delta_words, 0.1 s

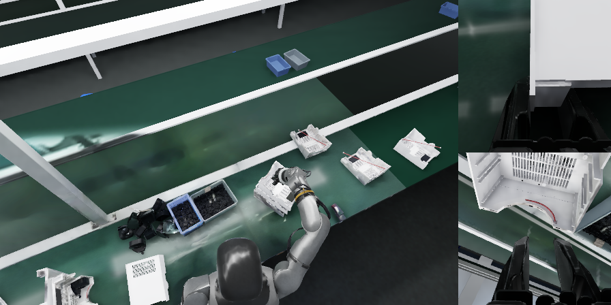R 175 927 521, -28 83 48, -57 26 -78, 21. L -377 1142 77, -29 37 88, 95 3 30, 19. Camera 1154, -1 82 57, 100 2 0

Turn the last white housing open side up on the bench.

R right 0 open 1 L right 1 up 20 tipaway 0 close 19
